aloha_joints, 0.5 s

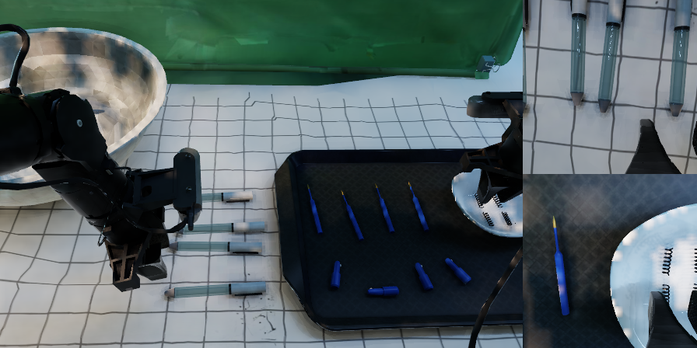R joints 0 111 -80 1 56 -2, 402 -297 59, 11 -1 -99, 2 -100 1, 22. L joints -17 95 -57 -19 51 79, 288 155 64, 4 -27 -96, -99 -12 -1, 32. Camera 9 48 518, 67 -3 -74, -1 -100 3
[-0.294, 1.652, -0.995, -0.335, 0.883, 1.370, 0.32, 0.003, 1.930, -1.395, 0.022, 0.983, -0.029, 0.22]

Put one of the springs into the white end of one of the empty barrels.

[-0.307, 1.684, -1.016, -0.351, 0.900, 1.393, 0.30, -0.003, 1.962, -1.421, 0.022, 1.003, -0.026, 0.20]
